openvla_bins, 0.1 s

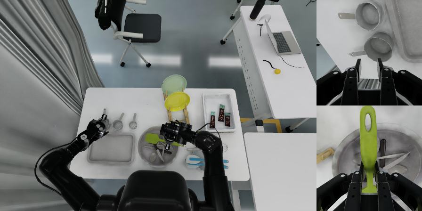R 68 230 1161, -1 42 91, -30 87 -40, 22. L -347 112 1162, -12 -5 99, -40 92 0, 30. Camera 1268, -1 -41 -91

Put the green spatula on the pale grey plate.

128 128 128 128 128 128 0 128 128 128 128 128 128 87
